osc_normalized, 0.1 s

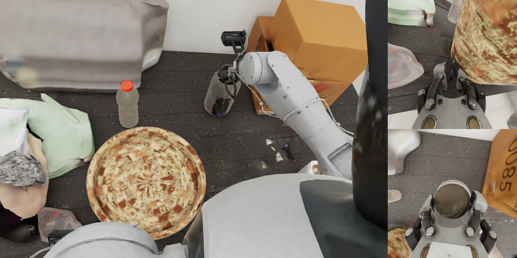R 609 -77 194, 62 8 -78, 14 -99 0, 83. L 181 305 52, 94 -22 -26, -10 -90 42, 0. Camera -1 204 855, 51 -18 -84, -9 -98 16

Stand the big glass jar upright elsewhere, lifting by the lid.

[-0.004, -0.002, -0.006, 0.000, 0.000, 0.000, 0.29, 0.000, 0.000, 0.000, 0.000, 0.000, 0.000, 1.00]
